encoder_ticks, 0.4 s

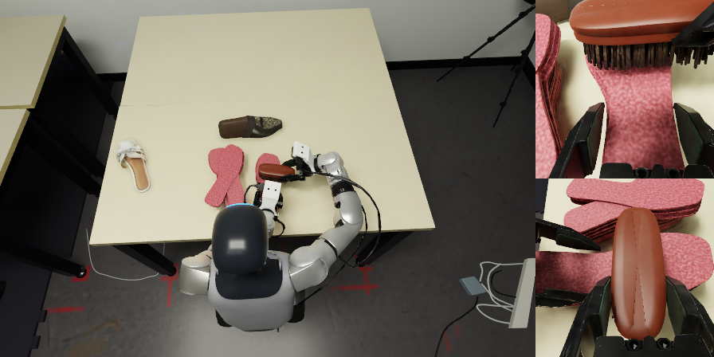R joints -69 -58 48 34 51 7 74, 345 -108 131, 14 86 -50, 98 -18 -2, 43. L joints -45 -3 -41 -19 -64 61 89, 294 -61 87, 86 -13 -50, -21 -97 -12, 58. Camera -139 -43 1031, 46 -1 -89, -5 -100 -1
1267,1383,2590,2435,2625,2126,2890,43,1535,2012,1587,1829,1323,2739,3057,58

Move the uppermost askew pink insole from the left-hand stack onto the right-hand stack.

1284,1368,2603,2358,2646,2142,2834,0,1533,2012,1570,1846,1334,2716,3060,45
